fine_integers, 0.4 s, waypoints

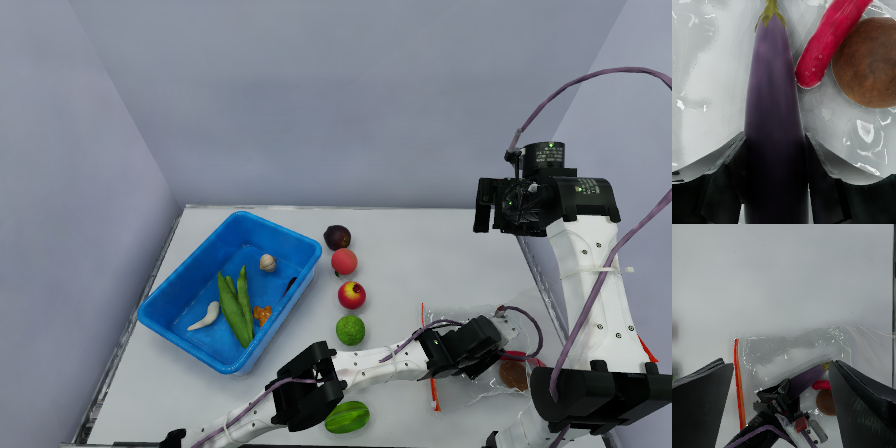R 391 -321 327, 65 -5 -76, -8 -100 -1, 72. L 243 -324 29, 37 -69 -62, -88 -48 0, 42. Camera -81 -7 864, 66 2 -75, 2 -100 -1
39056,-32084,32660,29212,-1213,10846,7162,24325,-32426,2900,21422,-12702,10287,4186

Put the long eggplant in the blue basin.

39054,-32087,32641,29214,-1214,10837,7214,24781,-28409,7998,21667,-12677,10216,0
